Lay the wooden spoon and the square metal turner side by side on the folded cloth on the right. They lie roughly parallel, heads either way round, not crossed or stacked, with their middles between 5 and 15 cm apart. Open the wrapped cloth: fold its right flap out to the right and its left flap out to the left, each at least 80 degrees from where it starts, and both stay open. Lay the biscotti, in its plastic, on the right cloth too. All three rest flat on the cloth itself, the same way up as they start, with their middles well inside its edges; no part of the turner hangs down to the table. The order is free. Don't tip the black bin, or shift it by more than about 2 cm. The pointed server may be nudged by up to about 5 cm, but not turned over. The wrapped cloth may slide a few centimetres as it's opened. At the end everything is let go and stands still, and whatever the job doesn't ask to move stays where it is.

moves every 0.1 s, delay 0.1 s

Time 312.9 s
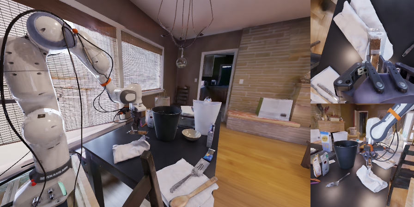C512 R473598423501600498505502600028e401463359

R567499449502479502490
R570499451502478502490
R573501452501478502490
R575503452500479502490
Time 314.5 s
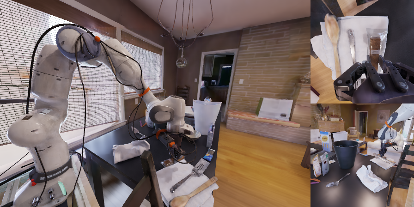C512 R526614372500600498451502587028e433476362

R514542508
R514533509
R513526509502498500490
R513520508503498500490
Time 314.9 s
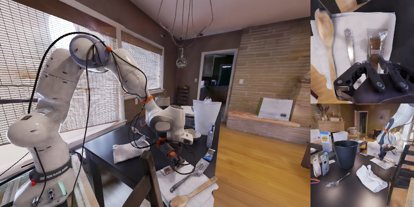C512 R527624372500600498451502587028e439480364

R512518508503498500490
R512514508503498500490
R511511508
R511509508
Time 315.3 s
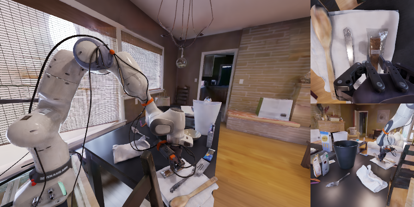C512 R527626372500600498450502587028e440482364

R511508508
R510508508
R510508508
R509508506
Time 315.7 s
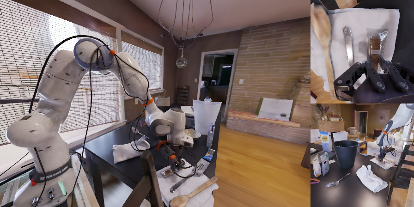C512 R528627373501600499450501587028e441483364

R507506504
R504504502
hold
hold
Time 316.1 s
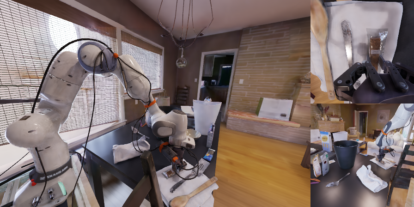C512 R530629374500600500449500586028e443484364

R498497500
R498497500
R497498500
R497498500
R497498500
R497498500
R497498500
R497498500
R497498500500501501518
R497498500500501501518
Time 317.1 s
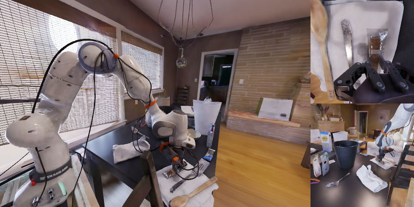C512 R530629374500600500449500586028e444485364

R497498500500501501518
R497498500500500501512
R497499499
R497499499
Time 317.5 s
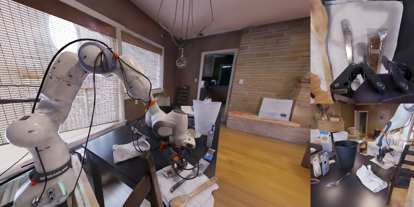C512 R530628374500600500449500586046e443484364

R497500499
hold
hold
hold
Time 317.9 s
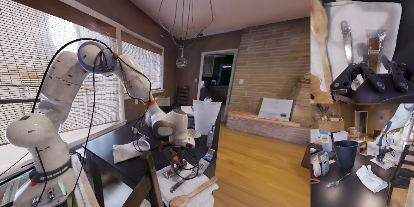C512 R529628374500600500449500586046e443484364

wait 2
R501488500
R501475500
R501452499
R501434498
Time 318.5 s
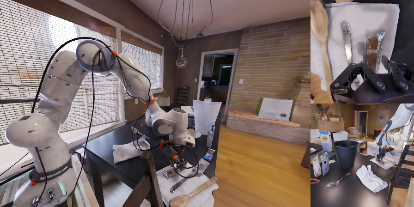C512 R530624375499600501449498586046e440481363

R494422500
R488417503
R471436512494500498500
R457458519490499497500
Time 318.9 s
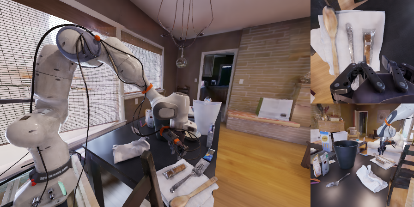C512 R528600376499600502449498586046e428473360

R439481528488498496500
R429495535487498496500
R424501538487498495505
R424500540487497494505
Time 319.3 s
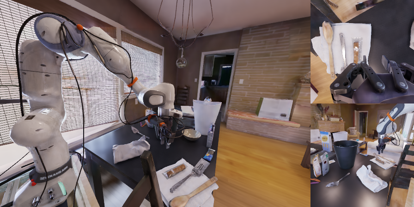C512 R509596387500599490447509584047e414466358

R425499540488497493507
R426497540489497493500
R427496538488498493500
R428495538488498493500
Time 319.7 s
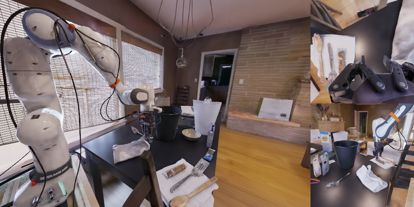C512 R484596401504597478445521581054e403464357

R430495539488497493500
R431495540488497493500
R438498538489497493505
R445501537489497493505
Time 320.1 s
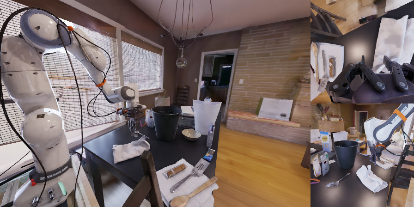C512 R460596413509594466444532576055e397463359

R457509534484498490505
R467516533478500488500
R479528535471501486500
R488538539467502485500
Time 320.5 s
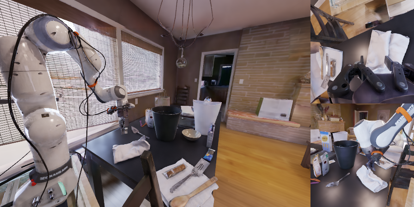C512 R445596418518584449447552567060e398465368

R496544539469503486500
R501547538472503487500
R505541532479503490500
R507532528484502491500
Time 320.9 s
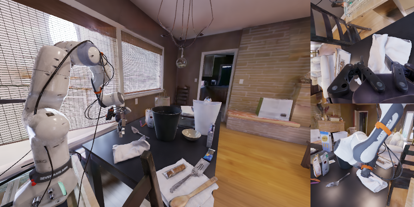C512 R441606424525563427455575549060e408475389

R509521523490501493500
R510512519495500495500
R510507516498500496500
R509504513500499496500
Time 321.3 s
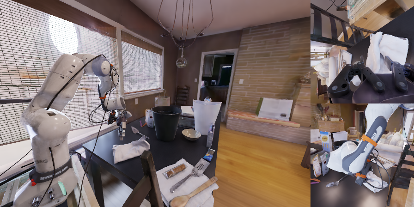C512 R441610427525556421458580543060e413483399

R508504512500499496500
R507505511500499497500
R506506509
R504506506
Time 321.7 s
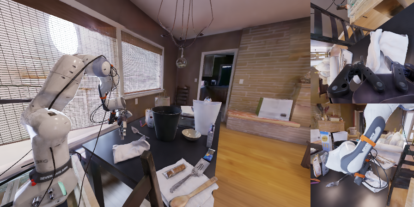C512 R443610429527556422460581543060e413484400

R502504503
R501502501
hold
hold
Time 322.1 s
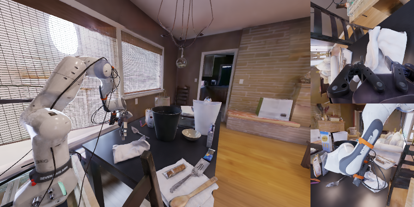C512 R443611430527555421460581543060e413486402

R500498499
R500498499
R500498499
R500498499
R500498499
R500498499
R500498499
R505504493
R510509487
R513514481
R513519476
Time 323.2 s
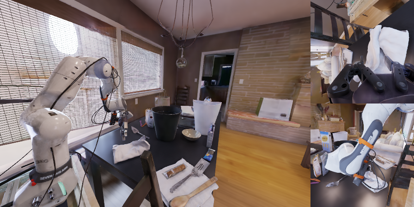C512 R445611428528554420461582542060e414486402

R511523475
R509524475
R506521480502499501500
R503518485503499501500
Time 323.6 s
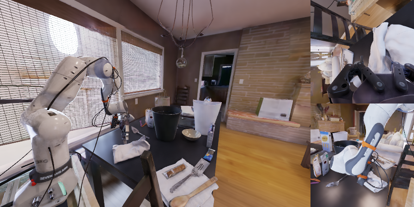C512 R449616421528553420461583541060e415486401

R501514491503499501500
R499511495503499501500
R499509497503500501460
R499509498504500501460
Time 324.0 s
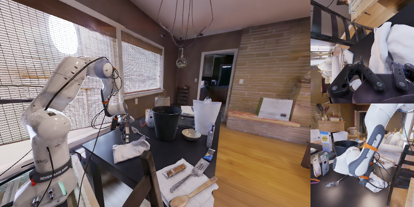C512 R449617419528552420460583540057e416486401

R499509499504500501460
R499508498503500501460
R500506497502500500462
R500503498502500500471
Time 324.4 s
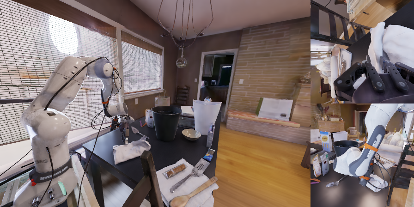C512 R449619419528554421460582542019e416486401

R500501499501500500481
R499499500501500500491
R498499501
R498500502
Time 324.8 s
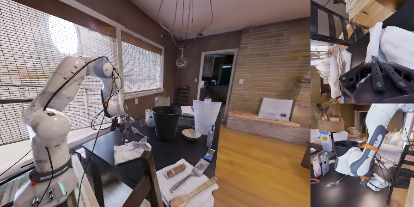C512 R450619418528555421460581542003e416486400

R498501502
R498502502
R498502502
R499502501
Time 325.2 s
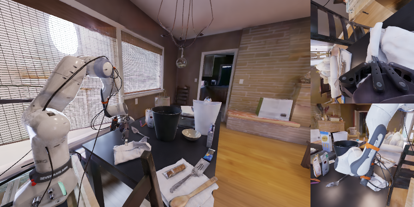C512 R449619419528555421460581543003e416486400

R499502501
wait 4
R501497497508500504497
R502492495517501509497
R505485489525501513497
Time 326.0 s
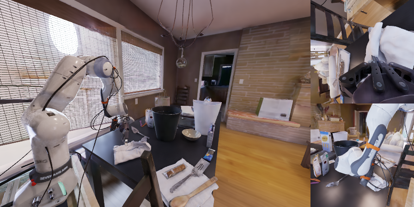C512 R449621420527561425458577548003e416482396

R507476483530501516497
R507473477532501517497
R505473473532500517497
R503477471532500517497
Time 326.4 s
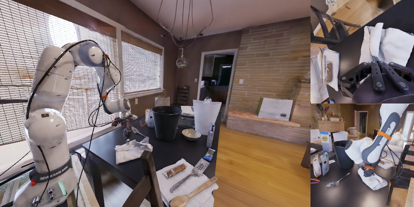C512 R453616418514585449450551570003e411471379

R502481470532499516497
R503486470532499516497
R503489470532499516497
R504493470532499516497
